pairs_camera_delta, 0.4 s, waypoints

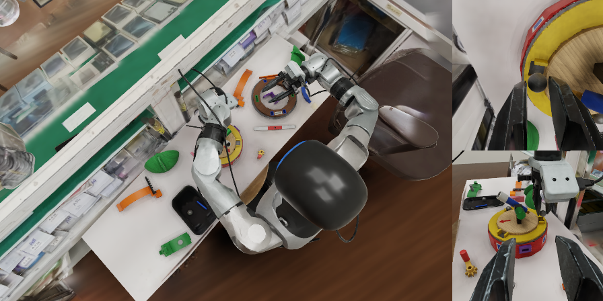R 126 -165 823, -85 52 4, -50 -84 21, 31. L -49 -83 883, -1 24 97, 63 76 -18, 15. Camera 919, 0 -24 -97

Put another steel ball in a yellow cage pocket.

R: position x=-1 y=-1 z=+0 rotation rx=+0.0 ry=+0.1 rz=+0.5 grip=+1 | L: position x=+0 y=+2 z=+10 rotation rx=+0.0 ry=+0.4 rz=-0.3 grip=-15
